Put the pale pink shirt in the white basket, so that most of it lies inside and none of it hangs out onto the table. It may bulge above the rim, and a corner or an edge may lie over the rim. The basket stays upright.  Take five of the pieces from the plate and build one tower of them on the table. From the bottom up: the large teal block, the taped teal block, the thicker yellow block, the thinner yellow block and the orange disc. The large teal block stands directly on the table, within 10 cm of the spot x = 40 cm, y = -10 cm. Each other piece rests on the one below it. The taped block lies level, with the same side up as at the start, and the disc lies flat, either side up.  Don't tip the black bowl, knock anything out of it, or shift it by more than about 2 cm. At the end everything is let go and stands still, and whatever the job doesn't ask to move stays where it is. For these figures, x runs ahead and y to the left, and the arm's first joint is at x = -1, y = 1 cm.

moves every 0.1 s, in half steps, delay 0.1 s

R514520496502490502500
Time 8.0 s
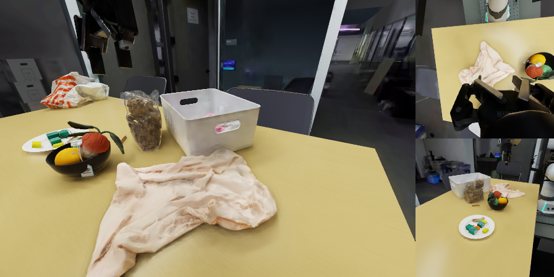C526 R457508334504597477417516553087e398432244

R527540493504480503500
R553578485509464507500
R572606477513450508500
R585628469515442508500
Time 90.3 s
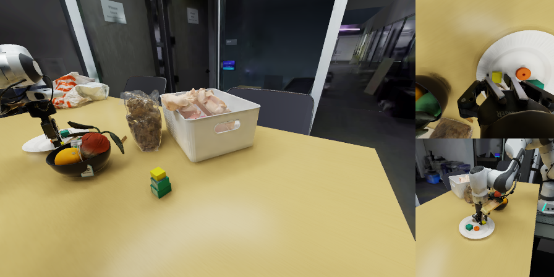C526 R348580404510599489440514579047e394459317

hold
hold
hold
hold
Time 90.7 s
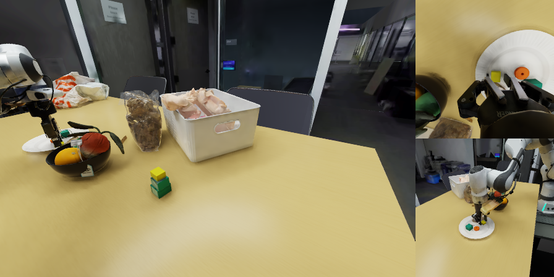C526 R348580404509599490440514579047e394460317

hold
R502498498498500500460
R502498498498500500460
R502498498498500500460
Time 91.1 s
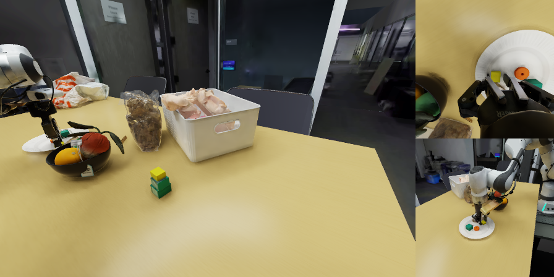C526 R348580404509599490440514579035e394460317

R501498496498500500465
R501500496498500500473
R501500496498500500473
R501500496498500500473
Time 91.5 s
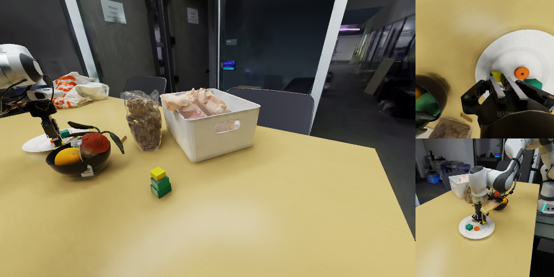C526 R348580404509599490440514579027e394460317

hold
hold
hold
hold
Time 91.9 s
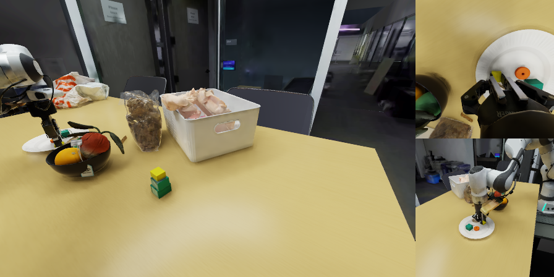C526 R349580404510599489440515579027e394460317

R500474498
R500448498
R502408498
R503376494
R518346482
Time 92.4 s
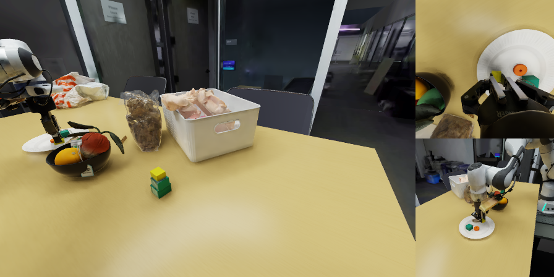C526 R349574405510599488441515579027e395458315

R532328470502496502490
R557326455502494504490
R575330442502494504490
R607362422502494504490
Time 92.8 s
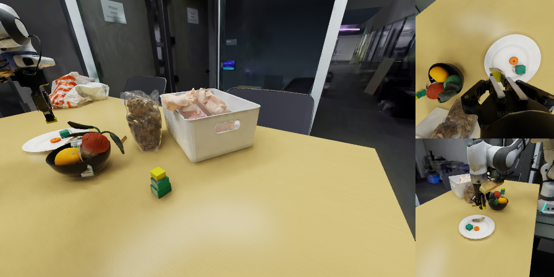C526 R354550404510599489441514579027e396449306

R631390407502494504490
R652430392504492503490
R663456385504492503490
R668480380506490503490
